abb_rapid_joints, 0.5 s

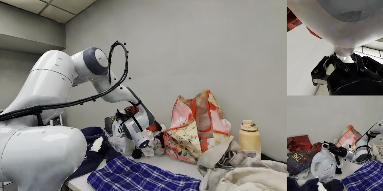R joints 39 34 -29 -121 143 72 -147, 623 338 311, 34 82 46, -93 37 2, 54. Camera -86 -396 432, 80 60 -2, 60 -80 -5
MoveAbsJ [38.6,33.7,-28.5,-121.2,143.4,72.1,-146.8], vmax, fine, tool0;
g_MoveTo 54.4;

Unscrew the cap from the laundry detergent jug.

MoveAbsJ [38.3,34.9,-28.5,-121.1,145.1,72.3,-148.7], vmax, fine, tool0;
g_MoveTo 54.9;
